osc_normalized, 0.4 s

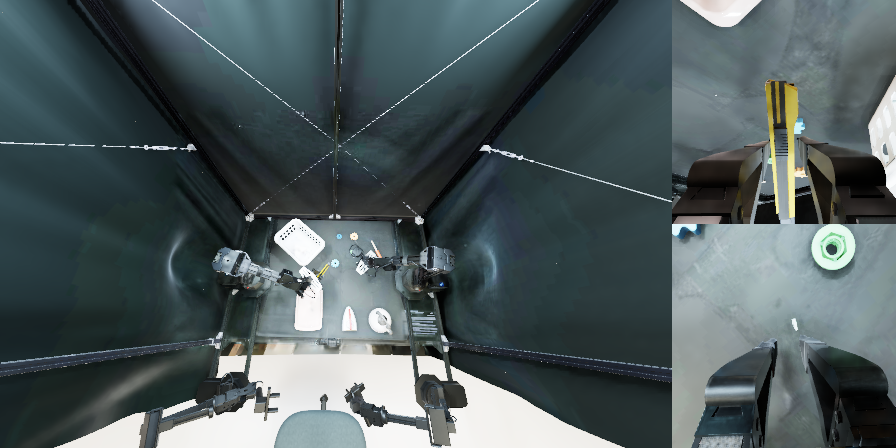R 103 -154 33, 23 33 -91, 79 -62 -2, 16. L 18 73 107, 41 -40 -82, 70 71 0, 20. Camera -241 1 1259, 45 -1 -89, 1 -100 2

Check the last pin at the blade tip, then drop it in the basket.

[0.078, 0.037, -0.115, 0.028, -0.047, 0.010, 0.50, 0.000, 0.000, 0.000, 0.000, 0.000, 0.000, 1.00]
